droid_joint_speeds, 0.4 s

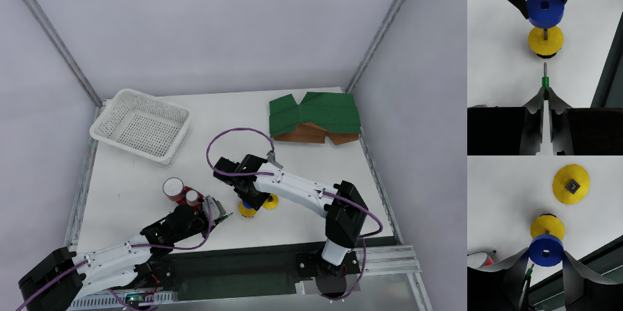R joints 55 102 85 -77 20 100, 207 -64 112, 23 -25 -94, -70 -71 1, 49. L joints -56 61 15 22 7 4, 157 38 78, 39 -82 -42, -91 -43 0, 9. Camera -85 13 959, 48 -3 -88, -6 -100 0

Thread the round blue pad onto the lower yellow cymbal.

[0.00, 0.00, 0.00, -0.01, 0.00, 0.00, 0.92, 0.00, 0.00, 0.00, 0.00, 0.00, 0.00, 1.00]
